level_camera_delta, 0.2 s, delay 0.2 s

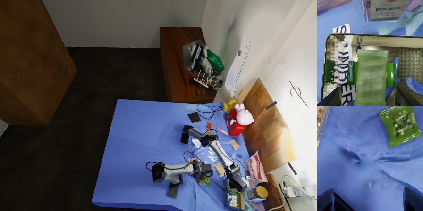R 285 1253 330, 18 98 12, 51 1 -86, 72. L 577 1279 269, 48 87 -9, -18 0 -98, 55. Camera 1382, 0 78 62, 100 0 0

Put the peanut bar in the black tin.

R511508544495521508501 L496424541493478496501
